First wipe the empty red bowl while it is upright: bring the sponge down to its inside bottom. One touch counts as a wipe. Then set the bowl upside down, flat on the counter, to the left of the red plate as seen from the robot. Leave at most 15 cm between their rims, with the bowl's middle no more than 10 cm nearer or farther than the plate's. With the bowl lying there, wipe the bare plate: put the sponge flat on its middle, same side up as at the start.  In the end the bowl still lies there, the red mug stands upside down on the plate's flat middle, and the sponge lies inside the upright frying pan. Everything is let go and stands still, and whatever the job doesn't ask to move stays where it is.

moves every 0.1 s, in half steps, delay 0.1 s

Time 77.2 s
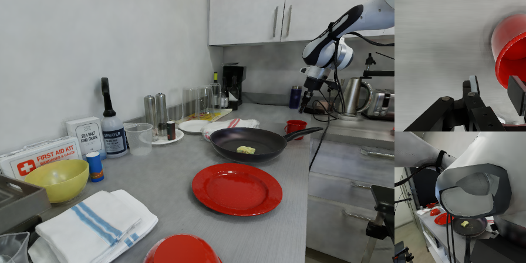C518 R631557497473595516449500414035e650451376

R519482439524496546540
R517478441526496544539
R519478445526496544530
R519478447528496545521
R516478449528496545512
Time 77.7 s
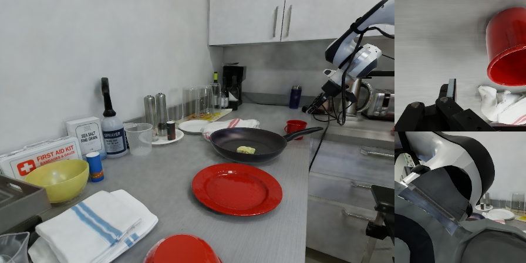C518 R636556492446578532449499414080e660446371

R514476449526494544500
R510478451526492544500
R508480453526492546500
R506490456526492546500
R505502462524492544500
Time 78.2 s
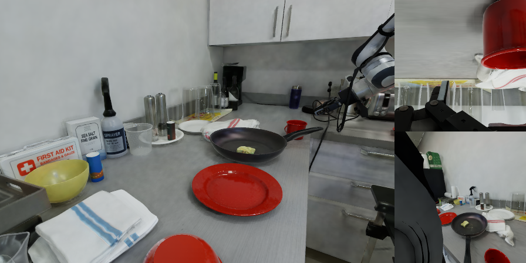C518 R641555487427553542450500413083e668446371

R503520470522492542500
R498534476522492542500
R496550482520490542500
R493560485520490542500
R495564494518490542500
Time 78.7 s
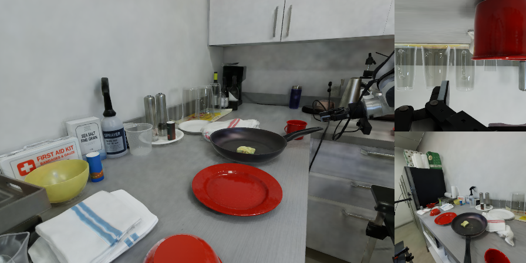C518 R643562482415528545453500412083e676454378

R494560501519490538500
R494544505515492531500
R488532505514492527500
R482520502512490523500
R480512500510490521500
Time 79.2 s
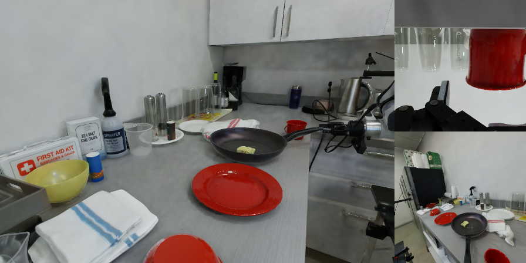C518 R644574481411509544456500410083e683467388

R482506500508490519500
R480498496505490514500
R477492492503490510500
R475486490501488508500
R471482485501488506500
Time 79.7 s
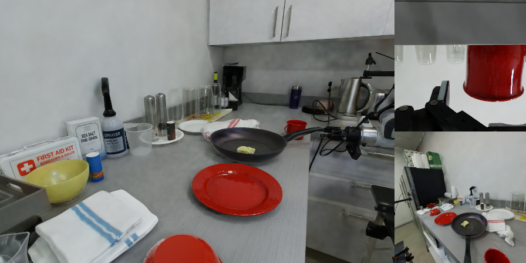C518 R642577482409503542458500409083e685474391

R471482483501488506500
R475486482501488506500
R479486482500488504500
R483488482500490504500
R485488483500490504500
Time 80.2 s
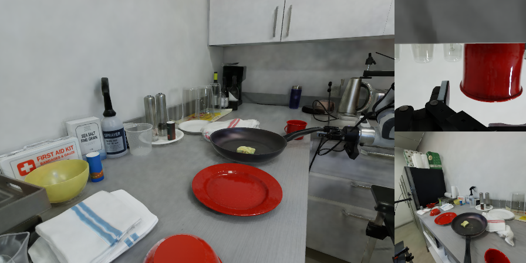C518 R640576482409502541459501409083e685474392

R485488485500490504500
R485488485500490504500
R489490487500492504500
R495492494500496504500
R500494496
R504496500
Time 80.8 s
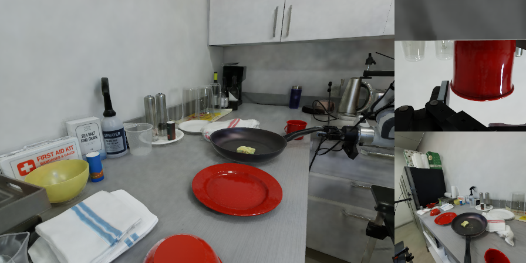C518 R638575480407500537463501407083e685474392

hold
hold
hold
hold
hold
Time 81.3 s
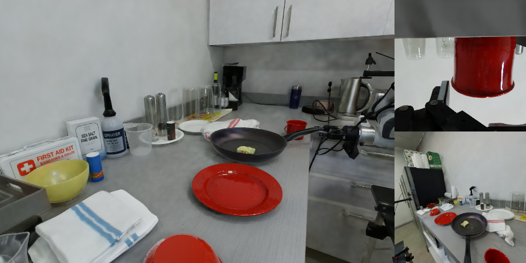C518 R638575480407500538462500407083e685474392

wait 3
R492500505
R481500508
R462500519
R445502529
R437506537
R434508538
R451510532
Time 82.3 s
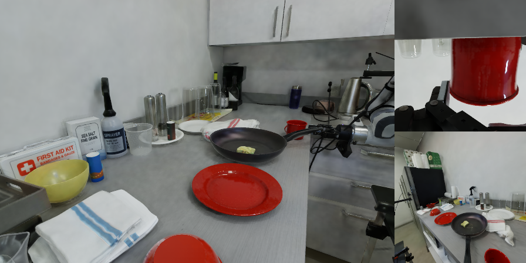C518 R630573483407498536464500407083e683475393

R462510527498504496500
R470510525498504496500
R478510522498506496500
R476510522498506496500
R476510520496506496500
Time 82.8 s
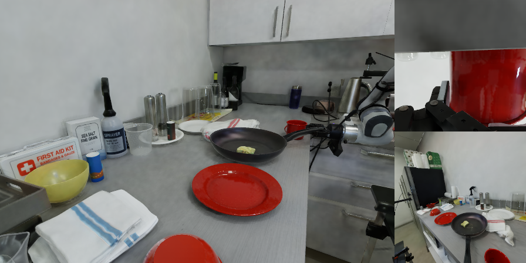C518 R624573485406498535465500406083e680476394

R478510518496506496500
R479510516498504496500
R479510516498504496500e471500508
R478510518498506496500e469500507
R481512516498506496500
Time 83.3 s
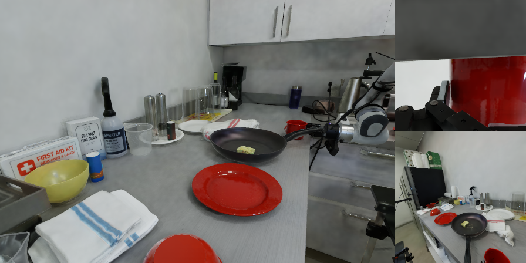C518 R620573487407498535465500407083e679476395

R483512513498504496500
R491512511498504496460
R495512510498504496460
R499512510498504496460
R499512510498504496490
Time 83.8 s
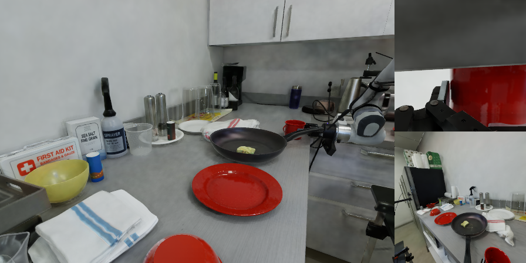C518 R618573487406498535465500406083e677477395

R499512510498504496490
R499512508498504496490
R500512504498504496490
R500512502
R500510498
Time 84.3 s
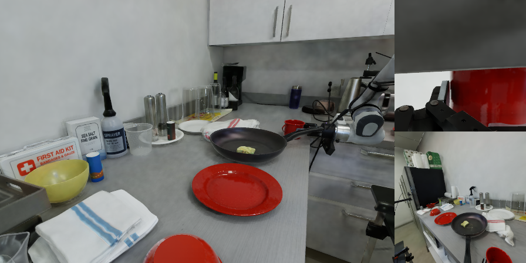C518 R618573489407498537463500407083e676477395

R500510496
R502510496
R502510496
R502510496
R502510496
R502510496
R500510496
R502510496
R502510496
R500510496
R500510496
R502510496
R500510496
R505508506
R510506519
R514476525496500498490
R516448529494500499490
R510410521492500501490
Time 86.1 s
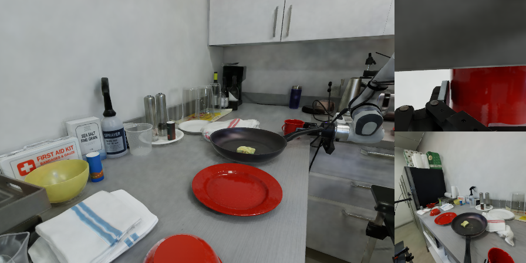C518 R619573492408500538462499408082e675475395

R505374508492498503490
R496356496488498505490
R494352481484496505490
R485372461475496506490
R481394446469496507490
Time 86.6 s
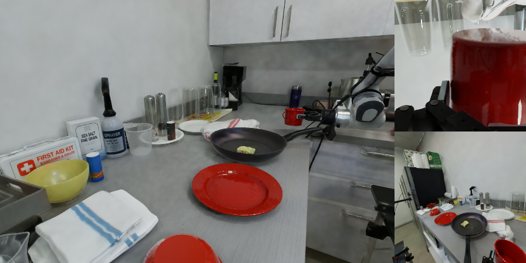C518 R620554496408501538462490408082e673467390

R474424431459494508490
R468442425453494510490
R465454421449494512490
R463458418449494512490
R463460416447492511490
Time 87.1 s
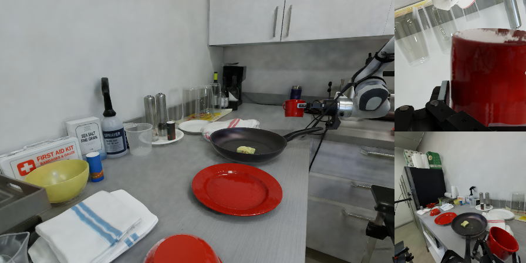C518 R615547489407505537464461415082e670457383

R465458417447492511490
R465458419447492509490
R465456419447492509490
R465456419447492509490
R465458419447492511490
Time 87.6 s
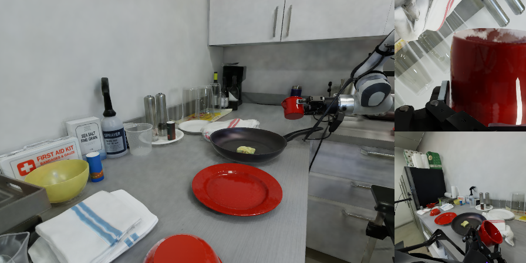C518 R609544479406510532471432433082e668451377

R465460419447494511490
R465462419447494509490
R461464416447492509490
R457466412447492507490
R454470410445494507490
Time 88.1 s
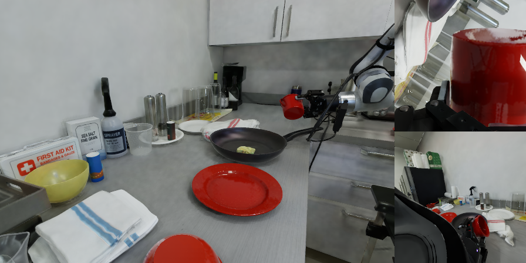C518 R602542470404512526478411460082e666446371

R450474405445494505490
R444478401445496505490
R443482397446496503490
R439486396448496503490
R439488396450498502490
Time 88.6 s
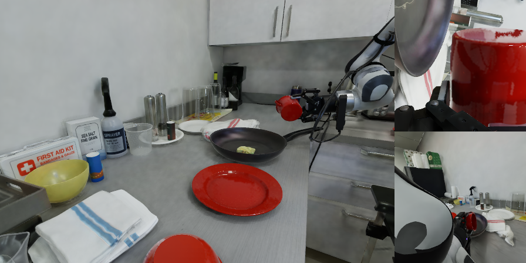C518 R592542457403517519481402493082e662442365

R453484418462500501490
R453486420464502501490
R451488419462502501490
R454490424466502501490
R449492419464502501490
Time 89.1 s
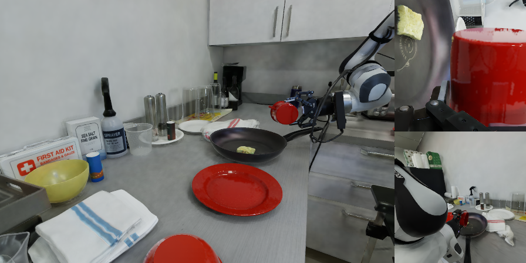C518 R582545445403521515482403518082e659439360

R445494415462502501490
R451492421466500499490
R449494417464500499490
R447494417462502499490
R452492424466502499490
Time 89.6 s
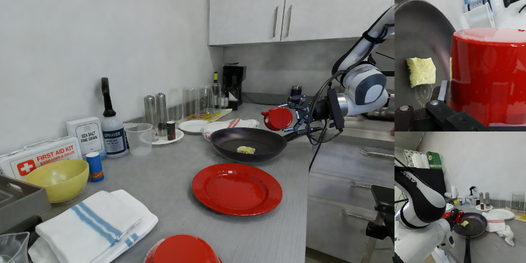C518 R571548433404525510481410540082e656438357

R451494419464502499490
R449494417462502499490
R454494424466502499490
R451494421464500499490
R449496419462502499490
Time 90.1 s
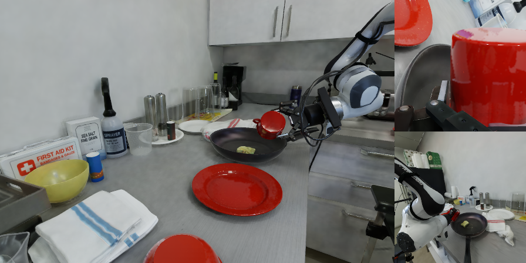C518 R561551422404527505481422560082e652437354

R454494426466502499490
R452498424464502499490
R451498419462500499490
R456498428466500499490
R450500425464500501490
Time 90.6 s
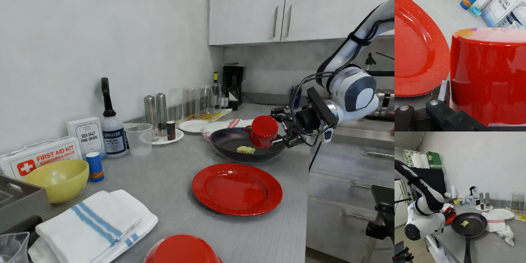C518 R550553409404529499481439577082e649437353

R446504425460502501490
R452506432464502501490e477500488
R448510429462502501490e474502494
R444510427460500501490
R449506435464500501490
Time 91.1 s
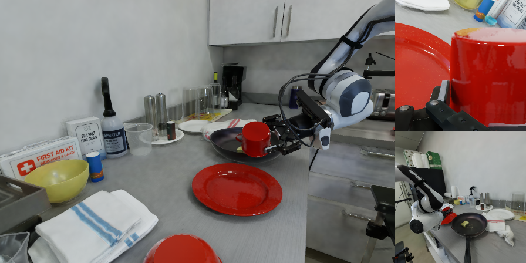C518 R540556397404529494482459589082e645438353

R447508439464502501490
R443508441462502501490
R446506447466502501490
R444516447466502501490
R444524447466502499490
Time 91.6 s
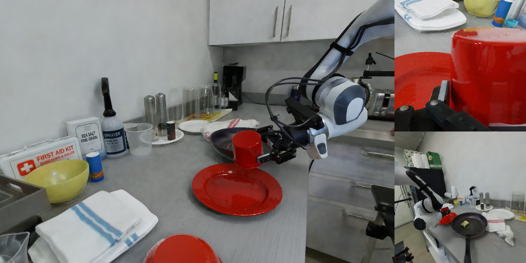C518 R531559386405528489483479596082e640440355

R450536455468502499490
R455544462472502500490
R466532477480502502490
R473532486484504503490
R477528492488504503490
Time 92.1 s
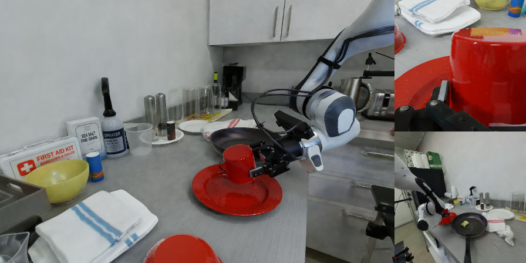C518 R526568379405528486484495599082e635445362

R479518492492502503490
R481514492494500503490
R485510493
R486504495
R490502495
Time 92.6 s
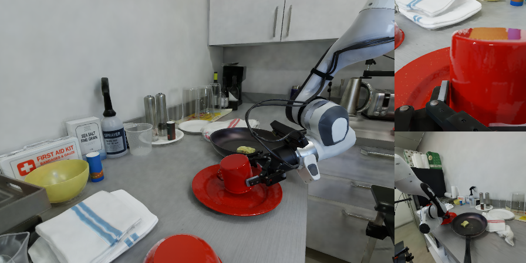C518 R524575378405528486485501599082e632450367

R494502497
R496502498
R498502500
hold
R500504498
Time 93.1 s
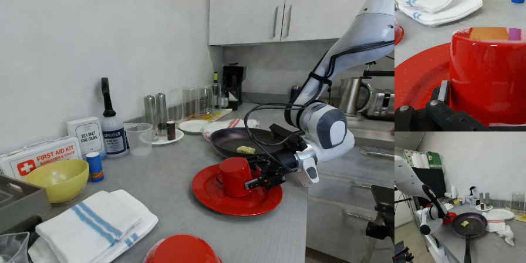C518 R524576378405528486485501599082e631451368

hold
hold
hold
hold
hold
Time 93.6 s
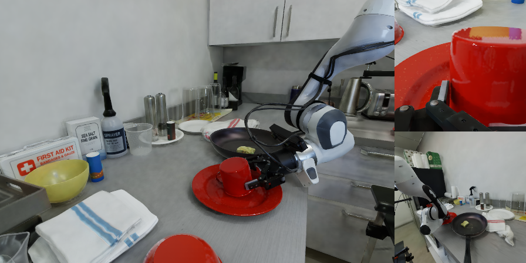C518 R524576378405527486485500599082e631451369

hold
hold
hold
hold
hold
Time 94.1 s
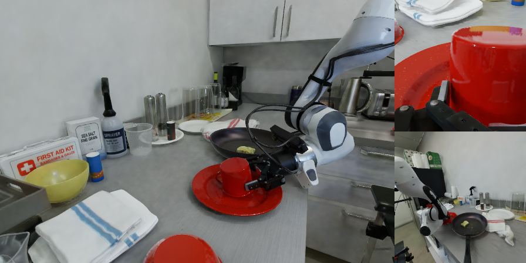C518 R524577378405526486485499599082e631452369

hold
hold
hold
hold
hold
hold
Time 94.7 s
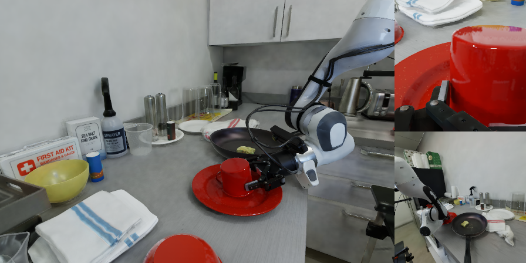C518 R524577378404526486485500599082e631452370

hold
R502500500500500498490
R504504500500500496490
R508508501501500494490
R508508501501500492490
R510510501501500492490
R508506501501500494514
R506504501
R504502500
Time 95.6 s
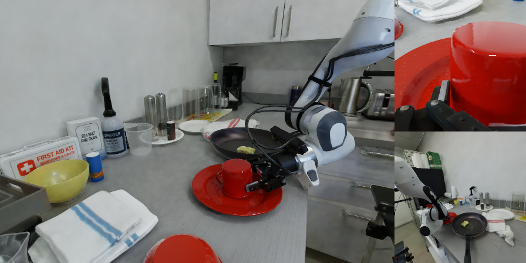C518 R525578378405528486485500599084e631452370

hold
R500492500
R498490500
R498490500
R498490500
R498490500
R498490500
R504488500
R508488501
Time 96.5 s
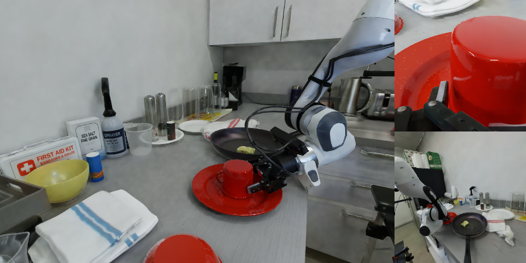C518 R525579378405530486485499599085e631452370

R522484502
R536482503
R562470505
R582456509
R589420512
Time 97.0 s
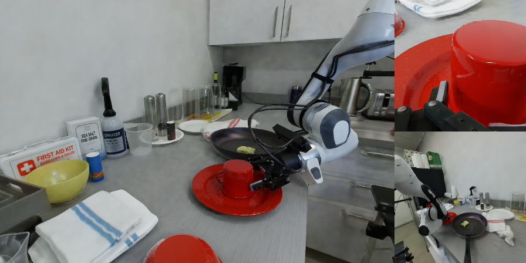C518 R529576379406530486485499599085e634448366

R589388512
R574386504
R558394497
R541428490
R529460486
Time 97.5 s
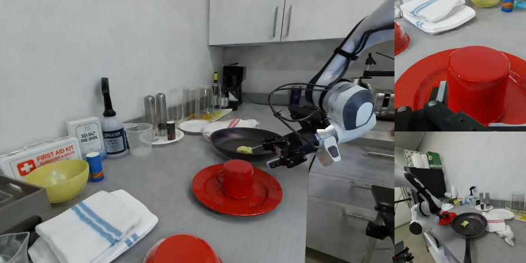C518 R539560382405529487486499599085e642438353

R521484488
R515496489
R511500493
R508498495
R506498499
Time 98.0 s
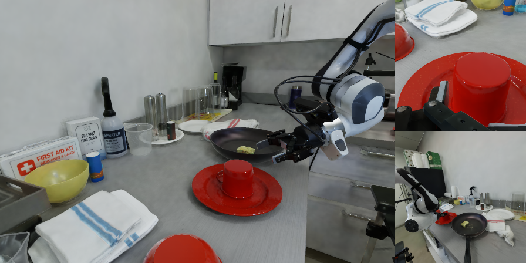C518 R541558381406530486485499599085e644436348

R506498501
hold
hold
hold
hold
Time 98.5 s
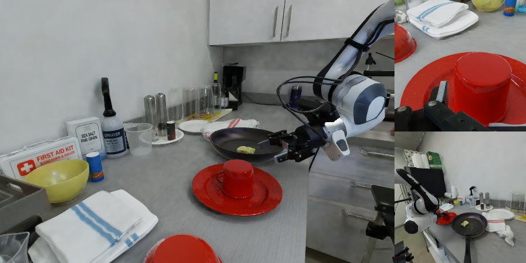C518 R542558381405529486485500599085e645436348

hold
hold
hold
hold
hold
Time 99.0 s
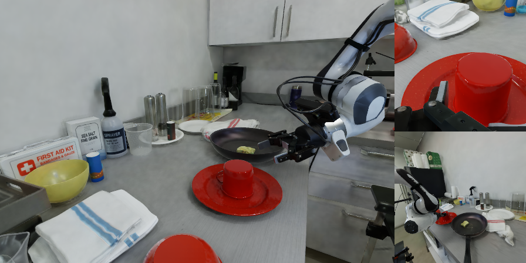C518 R542558380405529486485500599085e645436348

hold
hold
hold
hold
hold
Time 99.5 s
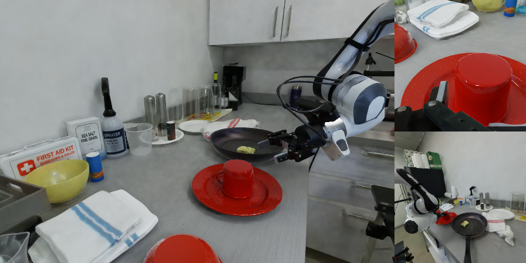C518 R542558381405529486485500599085e645436348

hold
hold
hold
hold
hold
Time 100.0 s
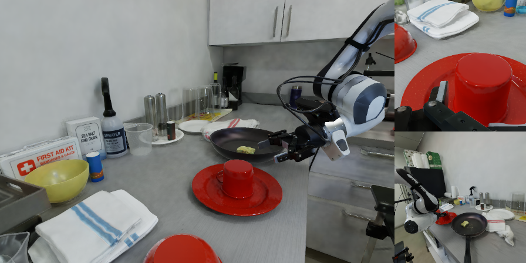C518 R542558381405529486485500599085e645436348

done
